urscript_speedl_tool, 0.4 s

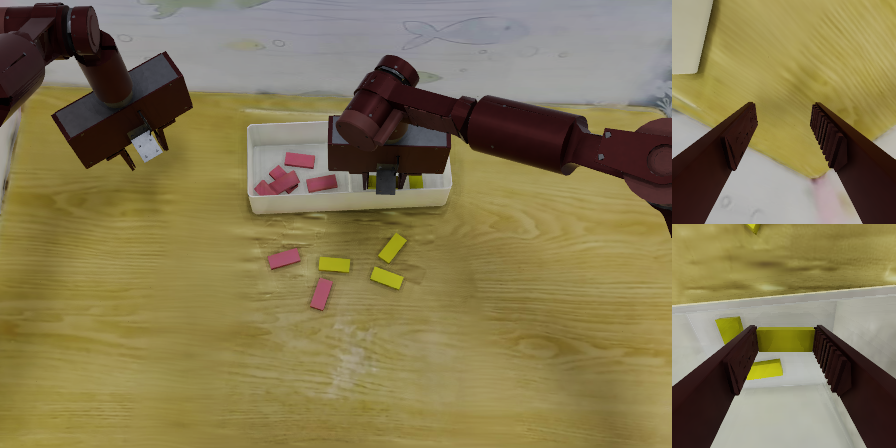R 70 1111 484, 0 100 -1, -100 0 3, 44. L -269 1032 495, -1 100 0, -82 0 -57, 45. Camera 1143, 0 94 35, 100 0 0

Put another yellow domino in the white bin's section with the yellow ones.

speedl(in_tool([0.001, 0.005, 0.026, 0.00, 0.01, 0.01]), a=5) # right
rq_move(97) # right
speedl(in_tool([0.000, 0.000, 0.000, 0.00, 0.00, 0.00]), a=5) # left
rq_move(131) # left
